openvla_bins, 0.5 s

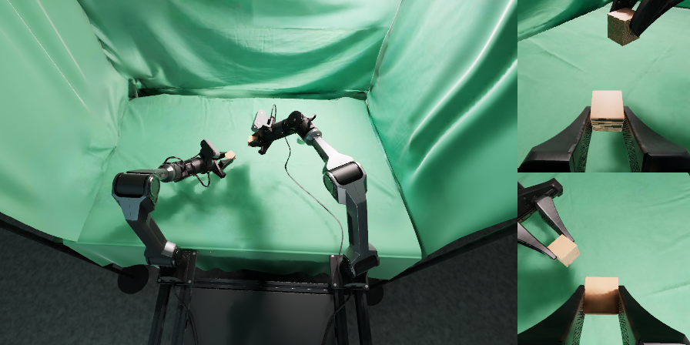R -19 -122 1054, -68 19 70, 25 -84 47, 29. L -120 -57 1078, 72 -29 63, 61 69 -38, 29. Camera 989, -2 -49 -87

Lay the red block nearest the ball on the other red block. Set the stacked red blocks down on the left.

92 138 122 128 122 119 0 119 114 131 129 140 148 0
